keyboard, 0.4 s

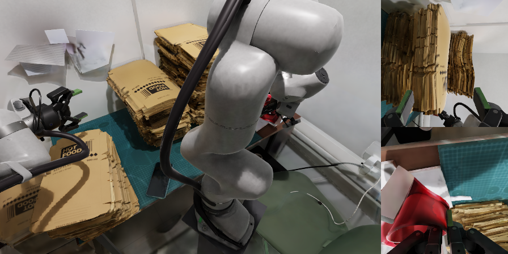R 340 655 722, -23 88 42, -88 0 -48, 10. L -387 477 584, 47 20 86, 9 -98 18, 91. Camera 795, 0 72 69, 100 0 0

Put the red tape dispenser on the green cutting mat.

R> f2 w1 x10 L> x1
